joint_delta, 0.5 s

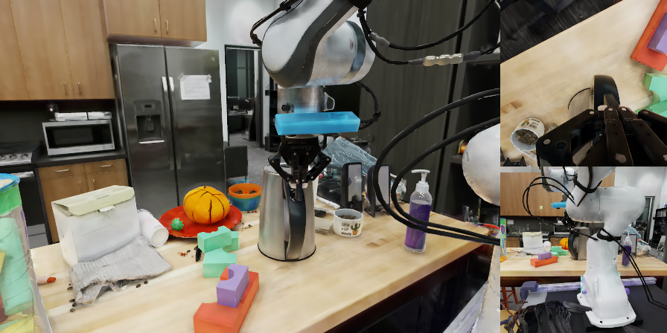R joints -27 -36 40 -154 27 124 27, 361 87 197, 0 -1 -100, 58 82 0, 0. Camera -25 515 408, 76 -60 -26, -62 -78 -2

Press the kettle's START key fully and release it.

R496512505499500513499500
